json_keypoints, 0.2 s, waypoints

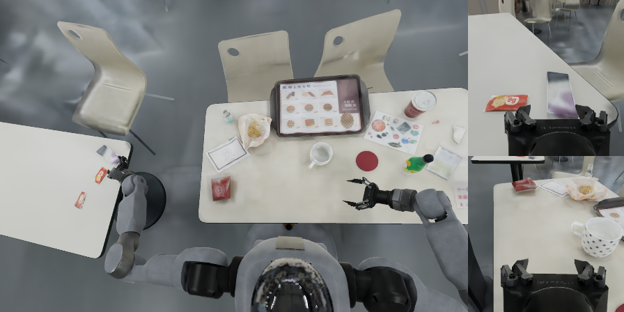R 275 -222 115, 20 76 -62, 97 -26 0, 79. L 399 868 36, 45 73 -51, 85 -53 -2, 79. Camera 145 8 1314, 22 18 -96, 4 -98 -18
{"right": {"points": [250.4, -312.9, 189.2, 226.8, -208.7, 115.4, 322.9, -234.5, 115.3]}, "left": {"points": [345.7, 780.2, 97.4, 441.3, 841.8, 34.6, 357.3, 894.5, 36.7]}}

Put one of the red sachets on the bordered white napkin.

{"right": {"points": [250.5, -313.1, 189.2, 226.6, -208.7, 115.4, 323.4, -234.7, 115.3]}, "left": {"points": [317.6, 820.6, 119.5, 413.5, 871.2, 41.5, 312.2, 930.5, 43.8]}}
